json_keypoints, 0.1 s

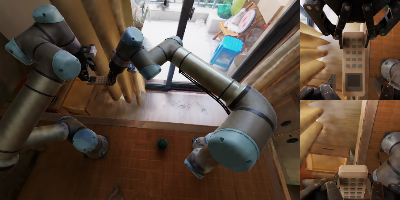R 280 231 738, -1 50 -87, -100 0 1, 50. L 279 307 773, 0 -14 -99, -100 0 0, 70. Camera -163 21 1349, 47 -1 -88, 1 -100 2
{"right": {"points": [280.5, 171.3, 842.3, 314.9, 231.2, 738.0, 244.5, 230.9, 738.4]}, "left": {"points": [279.7, 324.2, 891.7, 234.3, 307.2, 773.1, 324.4, 307.2, 772.8]}}

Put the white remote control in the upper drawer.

{"right": {"points": [281.0, 171.0, 864.8, 295.2, 231.1, 760.9, 265.4, 231.0, 761.0]}, "left": {"points": [279.6, 324.1, 891.7, 234.5, 307.1, 773.0, 324.1, 307.1, 772.7]}}
